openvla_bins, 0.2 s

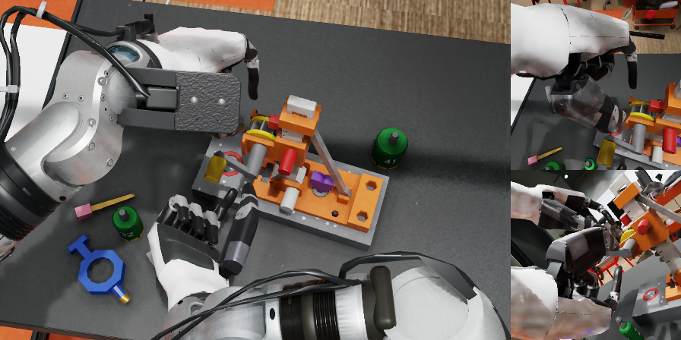R -15 23 668, 41 -80 44, -52 19 83, 26, tips 10 84 182, 0 125 182, -11 82 116, -28 85 117, -46 87 119. L -9 -62 661, 41 48 77, -33 87 -37, 32, tips 6 -79 184, -4 -129 181, -16 -84 118, -33 -83 117, -51 -87 118. Camera 765, 0 -41 -91

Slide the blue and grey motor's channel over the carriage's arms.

143 130 127 104 132 119 93 128 128 128 128 128 128 128 128 128 128 128 128 128 128 128 104 133 127 149 143 137 166 128 133 129 128 123 129 128 128 128 128 128 128 128 128 128
